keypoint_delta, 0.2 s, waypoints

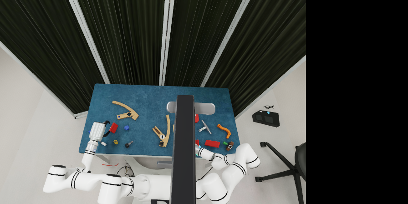R 213 1228 315, 8 97 24, -94 0 33, 27, tips -9 77 132, -8 127 138, -15 90 84, -33 89 79, -52 94 76. L -289 1054 376, 40 78 49, 8 -56 82, 50, tips -7 58 137, -6 128 144, 6 84 87, 23 85 82, 42 91 79. Camera 1268, 1 88 48, 100 -1 0

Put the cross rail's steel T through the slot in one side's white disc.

R498480507471504500521504482t500499500i500500500 L530501502513510479509494498t500505499i500495499
